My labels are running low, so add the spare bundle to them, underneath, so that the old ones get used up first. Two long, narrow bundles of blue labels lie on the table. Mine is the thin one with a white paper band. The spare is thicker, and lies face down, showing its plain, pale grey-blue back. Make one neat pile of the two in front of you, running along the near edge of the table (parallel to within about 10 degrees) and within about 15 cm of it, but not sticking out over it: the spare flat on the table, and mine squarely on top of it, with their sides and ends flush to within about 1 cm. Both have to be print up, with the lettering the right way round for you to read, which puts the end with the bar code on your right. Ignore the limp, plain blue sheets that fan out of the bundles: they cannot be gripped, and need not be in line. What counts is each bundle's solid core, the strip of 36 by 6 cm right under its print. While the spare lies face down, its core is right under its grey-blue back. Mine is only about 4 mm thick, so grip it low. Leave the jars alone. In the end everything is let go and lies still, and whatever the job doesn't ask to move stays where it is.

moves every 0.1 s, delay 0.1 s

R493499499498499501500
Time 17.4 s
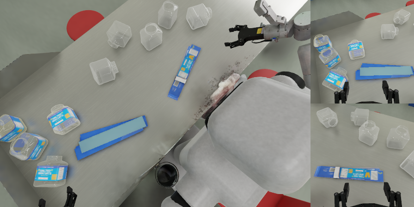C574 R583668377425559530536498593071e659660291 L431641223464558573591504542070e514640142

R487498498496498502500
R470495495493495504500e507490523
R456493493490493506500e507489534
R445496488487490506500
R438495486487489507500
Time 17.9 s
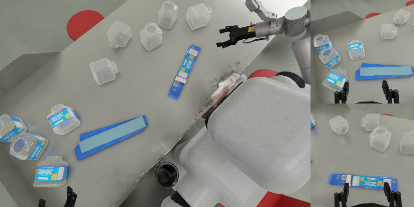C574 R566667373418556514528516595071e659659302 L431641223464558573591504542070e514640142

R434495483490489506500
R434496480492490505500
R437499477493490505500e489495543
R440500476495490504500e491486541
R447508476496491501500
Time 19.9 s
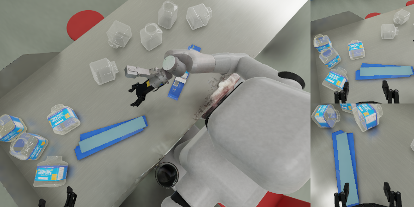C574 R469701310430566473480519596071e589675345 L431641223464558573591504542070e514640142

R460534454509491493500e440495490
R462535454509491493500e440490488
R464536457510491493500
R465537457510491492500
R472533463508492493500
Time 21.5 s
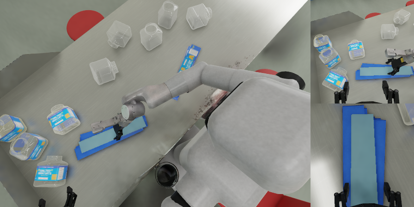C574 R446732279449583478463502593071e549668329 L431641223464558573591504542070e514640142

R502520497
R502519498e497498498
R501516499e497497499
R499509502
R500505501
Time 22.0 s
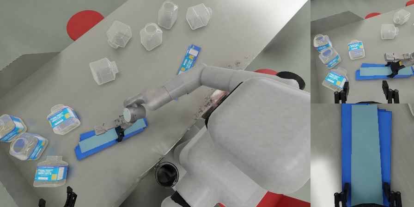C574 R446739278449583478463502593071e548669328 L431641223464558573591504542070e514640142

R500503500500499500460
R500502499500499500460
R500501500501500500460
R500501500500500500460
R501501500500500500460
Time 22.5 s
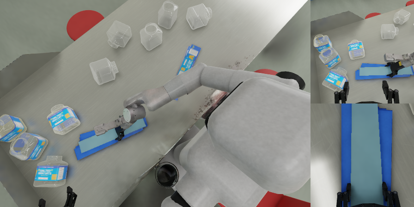C574 R446740278449583478462502593061e548668328 L431641223464558573591504542070e514640142

hold
hold
hold
hold
R501494501 L503502503503500500500
R500487501 L507504505506501500500
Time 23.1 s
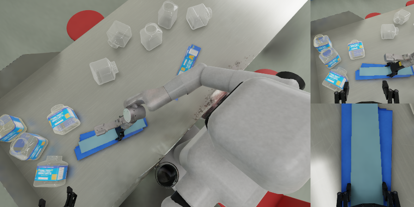C574 R447740278449583478462501593061e548668329 L431641224464557574591503542070e516642142

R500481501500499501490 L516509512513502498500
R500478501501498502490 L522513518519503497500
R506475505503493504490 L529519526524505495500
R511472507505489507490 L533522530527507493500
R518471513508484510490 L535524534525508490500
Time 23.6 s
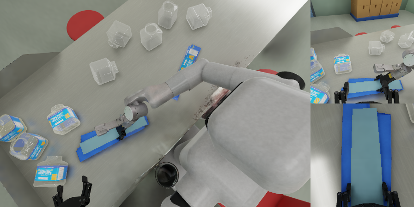C574 R450730279448582476454496589061e552664336 L442648234472531591593486533070e526655147

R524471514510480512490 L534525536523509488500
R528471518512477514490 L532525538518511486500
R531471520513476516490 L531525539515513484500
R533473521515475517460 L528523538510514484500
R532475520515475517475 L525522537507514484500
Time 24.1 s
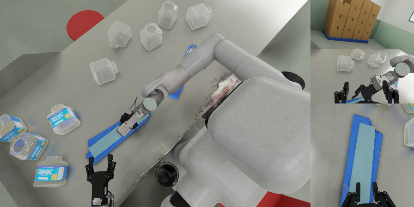C574 R465717285439572467427465559012e562652353 L457660253495505600590457507070e531666152

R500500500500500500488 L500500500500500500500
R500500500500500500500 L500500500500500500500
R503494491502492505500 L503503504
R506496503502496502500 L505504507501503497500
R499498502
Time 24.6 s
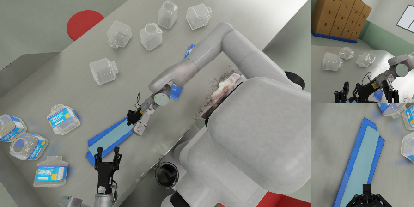C574 R468715287437569465425457550000e567645358 L460662257500503600588452501070e528667152

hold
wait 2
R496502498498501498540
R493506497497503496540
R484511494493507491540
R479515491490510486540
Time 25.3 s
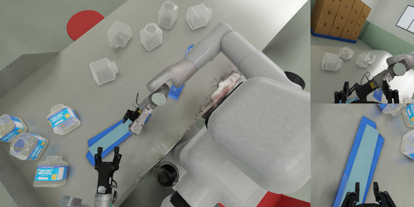C574 R465717286441572464424466556041e563647355 L460662257500503600588452501070e527667152

R476515491489514483529
R477514491488517480516
R482516493490515483500
R486519496493513487500e482520476
R494519497496508492500e491517483
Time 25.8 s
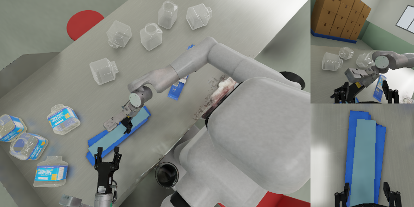C574 R456725284455583466436498577069e553653346 L460662257501503600588452501070e527667152

R498516495498503496500
R500509497
R500503499
hold
hold
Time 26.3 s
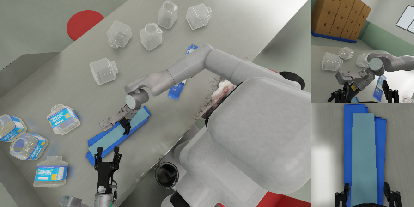C574 R455729283458584466438501579069e551657342 L460662257501503600588452501070e527667152

hold
R499506498
R499511496499501500500
R501517495
R501521497
R501520498
R501517498
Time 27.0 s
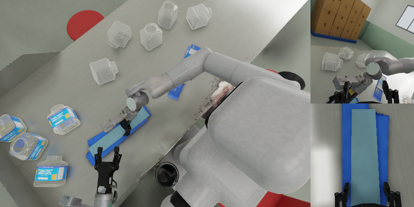C574 R455737282457583466439501579069e551659340 L460662257501503600588452501070e527667152

R500511498
R500507499
R500503499500500500460
R501501499500500500460e503505499
R501500499500500500460
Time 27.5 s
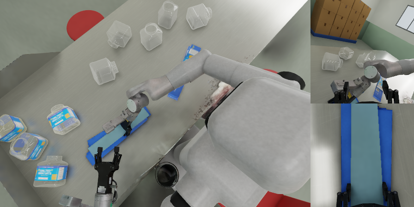C574 R455740282457584466439501579061e551661338 L460662257501503600588452501070e527667152

R501501499499500500460
R501501500499500500460
hold
hold
hold
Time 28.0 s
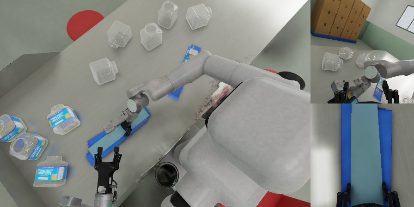C574 R455740282457583465439502579060e552661339 L460662257501503600588452501070e526668153

hold
R500494501 L498501501502501499500
R500487501 L497501502505502498500
R504473502502496504490 L494504507509505494500
R508462504505492508490 L492506512511507491500
R517460511509485513490 L493509518508510489500
R524462515512480517490 L496510521505512489500
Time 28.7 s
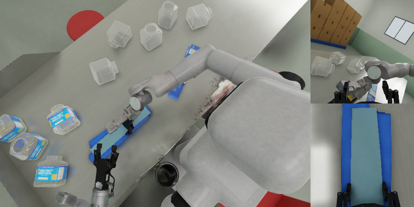C574 R460728284453581465431491571060e557656346 L457664261510488599581443485070e517671154

R529467517513478519490e538475534 L499511523501514489500
R529470517513478520490e540476530 L502511523499514489500e455497507
R528473516512478519490 L505511523496514490500e455493507
R526474516512478519490 L508513523494515490500
R522473516512479521490 L509512524493515490500
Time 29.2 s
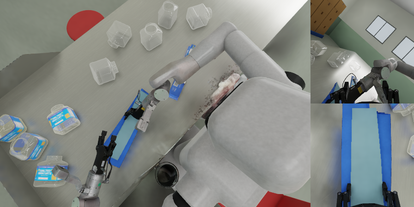C574 R474715291441570460419451533060e574645361 L459670272532486594561427469070e496671159

R520474515512480522490 L510511525493515490500
R518474514511480522490e539488509 L511511525493516491500
R516473513511481523490e538492506 L512510524492516491500
R512473513509483524490 L513509524492515491500
R512474510509483523490 L514508523493514492500
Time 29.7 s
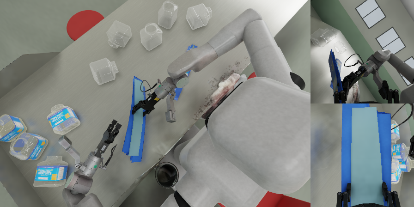C574 R483702297432552448443418494060e591637366 L465676284554490583536413466070e478671169

R508473511508485524490 L514508522494513492500
R505472511507486525490 L514506521494512492500e478501529
R503472510507487525490e516506498 L515506519495511494500e480497525
R501471508506488526490e511510498 L515506516495510495500
R498473506503491523490 L513504512497506496500
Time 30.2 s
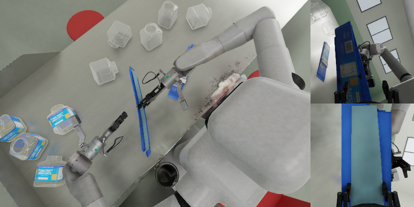C574 R485688301429526435491404472060e600637366 L472680293569490571517406470070e468672181

R497477504502493519490 L512502509499504498500
R497483502501496513490 L508502505e491491502
R497488500500497509490 L505501503e489486499
R498493499500498504490 L502503500
R498496499 L502501500
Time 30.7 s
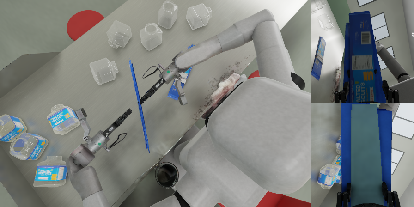C574 R485682303430512430512405471060e600639366 L476681296571489569514406470070e465671184

R499496498
R499496497
R499496498
R499497498
R500498499
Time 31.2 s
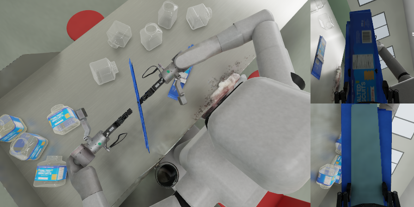C574 R484681303430512430512405471060e600639366 L476681296572489569515406470070e465671184

hold
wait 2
L504501502
L508501505
L515501506
L518500506e500498497
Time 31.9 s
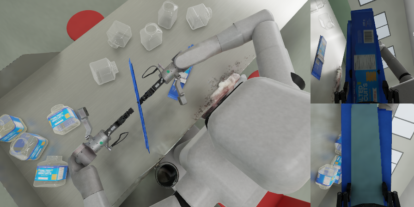C574 R484681303430512430513405471060e600639366 L479681298571490569515406471070e465671184

L517500504e498495497
L515502501
L510501501
L506501500
L503501500499500499460
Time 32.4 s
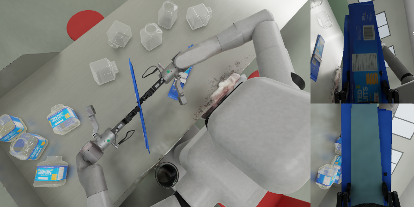C574 R484681303430512430513405471060e600639366 L484682299572490569515406470070e465671183

L502500500499500499460
L501500500500500500460
L501500500500500500460
L501500500500500500460
hold
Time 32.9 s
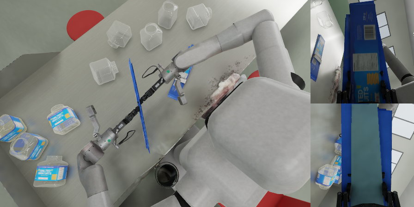C574 R484681303430512430513405471060e600639366 L485682299571490569515405471061e465671183

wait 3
R500500500500500500514
R500500500500500500511
R500500500500500500509
hold
hold
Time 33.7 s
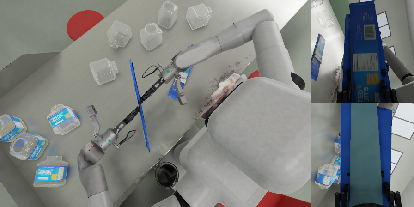C574 R484681303430512430513405471069e601638366 L485682299571490569515405471061e465671183

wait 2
R505501501 L493499499
R511502502 L487499497
R523502507499501496500 L480508499498500508490
R532503511498502491500 L476516500496500515490
R530501516497504486500 L484524504495501523490
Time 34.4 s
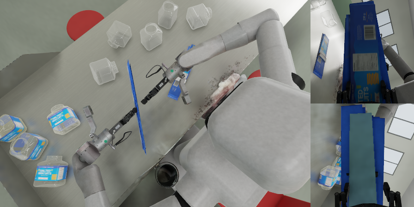C574 R492681304431515430507404473069e607636365 L479686298572499569524406474061e463669184

R525500517496505482500 L496531507494502528490e488486504
R520499517497506481500 L508531507495504530490e490488504
R518499517497507481500e525490493 L513530505496506530490
R515499516498507482500e521492493 L518527504498508527490
R513499516498507483500 L521526503499509526490
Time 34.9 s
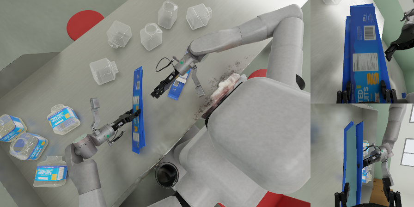C574 R502683312432536436470407480069e619630363 L481703301566543561566428480061e459665186

R511500515498508483500 L526524502500511525490
R510501516498509484500 L530523500500512524490
R511503517499510483500 L536524498501515524490
R511505520500511482500 L541525496502517525490
R510506521500512482500 L548524492504519524490
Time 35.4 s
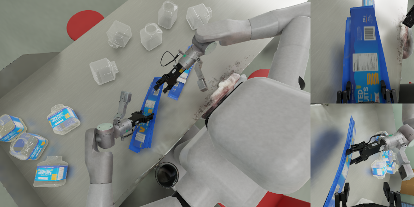C574 R508685320438556445439422490069e625626361 L496718301551572547585463463061e458667192

R510507522501513482500 L552523489505521522490
R511511525502514482500 L553523487505522519490
R511513527503514482500 L552523487506521517490
R512516527503514484500e500503500 L542523488505516512490
R511518527504513486500e498505501 L535524489503513508490
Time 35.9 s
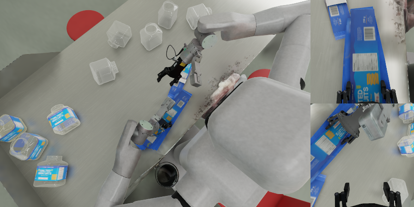C574 R514691333448577463416446505069e625623361 L520731295539584538574495433061e459671200

R512521524504512488500 L518524494502507505490
R511521523505510490500 L509523497501503501490
R508515516503506493500 L500517500
R505510510502503496500 L499511499
R502505505 L499505501501500500514
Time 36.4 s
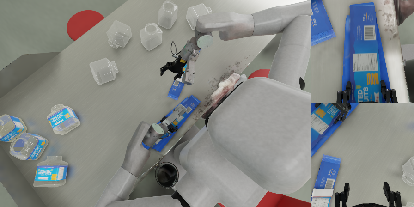C574 R518699343455586476411458515069e625624361 L524740294538585537570499429061e460674202

R501503501 L499503500500500501510
L499501500500499501509
hold
hold
hold
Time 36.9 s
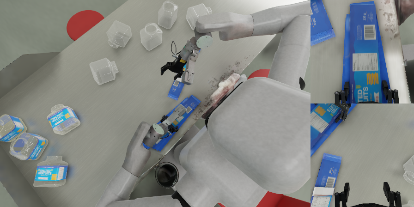C574 R518700343456587477410458515069e624624361 L524740294538585537570500429069e460674202

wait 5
R503503503501501498500 L499495500
R506505507502502497500 L499489500
R513512516506504493500 L495474500501501499500
R520517525509506490500 L490463501
R526521529509508487500 L475456502503503499500
R530524532509510485500 L466455502504505498500
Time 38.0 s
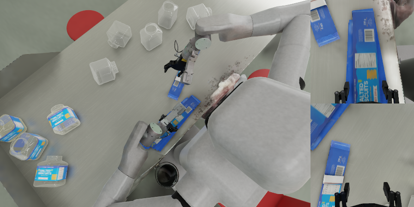C574 R526707353468594491407470519069e623625362 L522727293542583536568498427069e457668199

R531527532508512484500 L454459502505503498500
R531528531507513484500e490509504 L452461501505503497500
R532531528505513484500e488511505 L450466499503502495500
R531535524504513484500 L451467499502501493500
R525534519503510487500 L459471499501499493500
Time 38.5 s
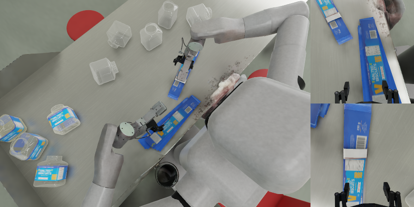C574 R542722370496600508408493539069e619627363 L501708291553576538562496422069e452653190

R518531513502508491500 L467474499500498493500
R511523507501505495500 L480481499499498494500e501497495
R505516502 L487487500499498496500e501499497
R501508500 L496494500
R501503500 L498498500
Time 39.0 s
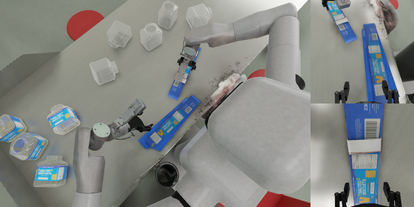C574 R547732374505599510411500546069e614631365 L492700290558572539564489424069e452649186

hold
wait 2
R500505500
R501509500
R502515498
R502519498
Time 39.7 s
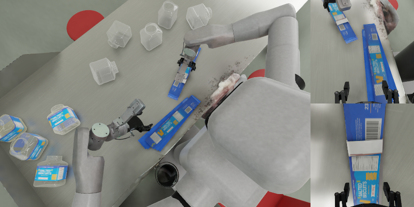C574 R547735374504599511411499546069e613632365 L491699290558571539564489424069e452649186

R502518498
R502515499
R500510499
R500507499
R500503499
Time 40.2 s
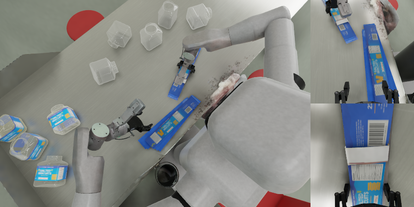C574 R547741374505599511411499546070e611634365 L491699290558571539564489424069e452649186

R500502499
R500502498
R501502498
R501502498
R500502499
R500502499
R501502498
R501502498
R501502499
R501502499
R501502498
R501502498
R501501499
hold
R501501498500499500477
R500501498500499500477
R500501499500499500483
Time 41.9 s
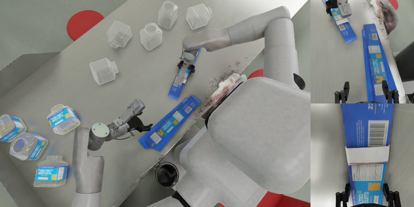C574 R547741374505599511411500545062e611634365 L491699290558571539564489424069e452649186

R501500500500500500487
R501499501500500500487
R501499501500500500488
hold
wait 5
R500493499
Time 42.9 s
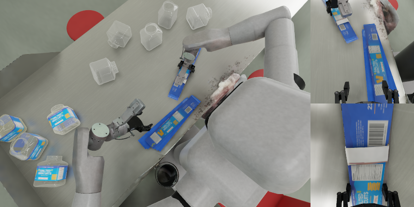C574 R548741374505599510411500545061e612633365 L491699290558571539564489424069e452649186

R500487499
R497471500500497500490
R495457501501493501490
R488455499501481502490
R485461495501471502490
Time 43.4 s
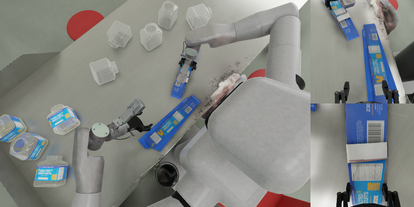C574 R547727372504599511405501532061e615629365 L491699290558571539564489424069e452649186

R483469490501467501490
R485475487501468500490
R486480483501467500490
R486483481501467500490
R487487477500467499490
